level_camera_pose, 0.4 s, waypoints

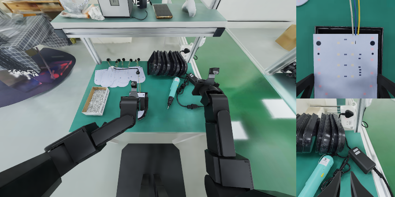R 266 388 333, 2 37 93, 100 0 -2, 14. L -68 477 248, 1 86 51, 100 0 -3, 91. Base. Camera 537, 0 87 50, 100 0 0
R566597333502537593600500498014 L483619312501586551600500497091 B500500500

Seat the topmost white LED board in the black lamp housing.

R566597333502537593600500498015 L484621314501586552600500499081
